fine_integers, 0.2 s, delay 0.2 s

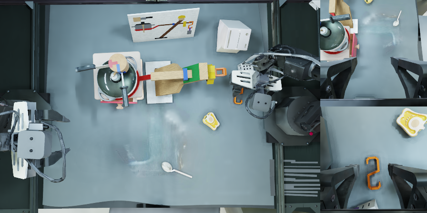R 69 -289 52, -43 8 -90, 18 98 1, 48. L -39 220 285, -1 -58 -82, -100 0 1, 60. Camera 0 2 848, 5 -1 -100, -1 -100 1
6880,-28901,5220,-2337,-26790,-658,4790,-3931,21978,28479,18683,-18645,5858,6042

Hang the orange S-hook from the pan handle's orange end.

6361,-28994,3882,-1339,-27205,-243,4778,-3959,22003,28464,18682,-18641,5845,6140
